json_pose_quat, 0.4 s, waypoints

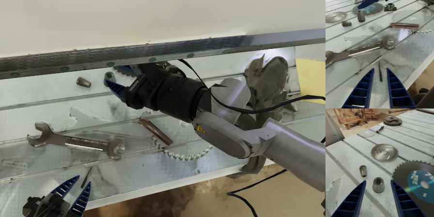R 425 -34 64, 62 62 -47, 71 -71 0, 49. L 181 74 26, 70 -54 -48, -61 -79 0, 25. Camera 120 -1 603, 34 -23 -91, -19 -97 17
{"right": {"position": [0.425, -0.034, 0.064], "rotation": [0.198, -0.792, -0.328, -0.475], "gripper": 0.049}, "left": {"position": [0.181, 0.074, 0.026], "rotation": [0.166, 0.813, -0.278, 0.485], "gripper": 0.025}}

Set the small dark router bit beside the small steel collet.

{"right": {"gripper": 0.050}, "left": {"position": [0.191, 0.069, 0.006], "rotation": [0.166, 0.812, -0.279, 0.485], "gripper": 0.024}}
